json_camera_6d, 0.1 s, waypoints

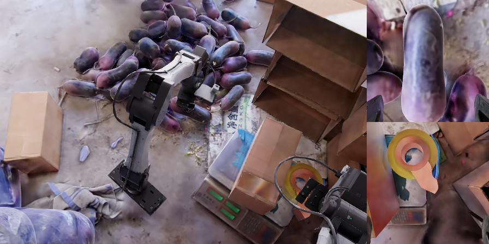R 369 211 843, 24 10 97, 80 54 -26, 97. L 30 -82 1230, 8 46 89, -31 86 -41, 83. Camera 1213, 0 -42 -91
{"right": {"position": [0.369, 0.211, 0.843], "rotation": [0.551, -0.833, -0.047, 0.799, 0.543, -0.257], "gripper": 0.097}, "left": {"position": [0.030, -0.082, 1.230], "rotation": [0.946, 0.245, -0.213, -0.315, 0.856, -0.410], "gripper": 0.083}}

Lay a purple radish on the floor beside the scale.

{"right": {"position": [0.370, 0.212, 0.843], "rotation": [0.552, -0.832, -0.050, 0.799, 0.545, -0.255], "gripper": 0.098}, "left": {"position": [0.030, -0.080, 1.229], "rotation": [0.947, 0.236, -0.217, -0.308, 0.857, -0.414], "gripper": 0.084}}
